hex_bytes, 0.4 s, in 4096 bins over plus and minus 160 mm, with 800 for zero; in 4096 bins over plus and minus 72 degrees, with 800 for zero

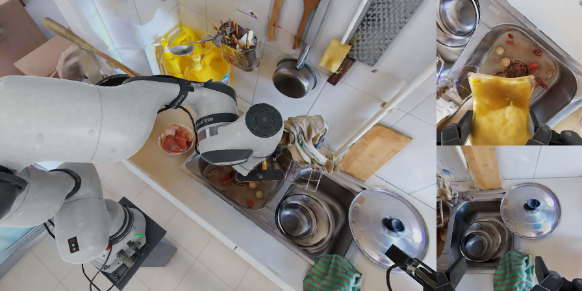R 417 569 2, 28 88 38, 79 2 -62, 88. L 118 712 314, 10 97 21, -99 10 -1, 72. Camera 958, 0 89 45, 100 0 0

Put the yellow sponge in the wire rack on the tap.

800800800800800800000A0230C833839734A966F3
